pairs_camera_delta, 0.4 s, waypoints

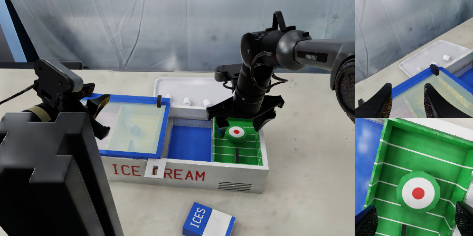R 138 22 706, -3 63 77, 97 -16 17, 76. L -158 -46 618, 46 -39 80, 80 57 -18, 32. Camera 592, 0 -75 -66

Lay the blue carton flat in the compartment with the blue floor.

R: position x=-33 y=+25 z=-83 rotation rx=+1.1 ry=+11.7 rz=+11.0 grip=+23 | L: position x=-22 y=-10 z=+11 rotation rx=-17.5 ry=-3.9 rz=-6.0 grip=-1
